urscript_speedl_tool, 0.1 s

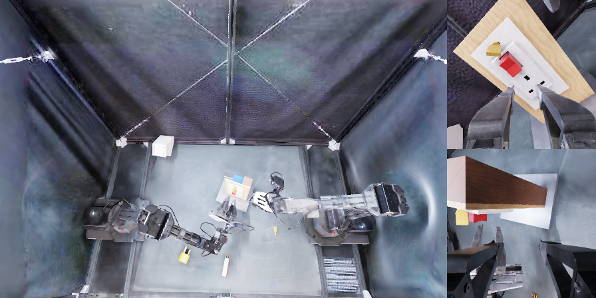R 137 1074 268, -47 84 28, 83 53 -20, 41. L 40 1116 293, 37 -1 93, 72 64 -28, 25. Camera 1251, 0 90 44, 100 -1 0

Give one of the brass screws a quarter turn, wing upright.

speedl(in_tool([-0.012, 0.196, 0.076, -0.95, -0.89, -0.31]), a=5) # right
rq_move(74) # right
speedl(in_tool([0.016, -0.057, -0.043, 0.05, 0.01, 1.75]), a=5) # left
rq_move(188) # left
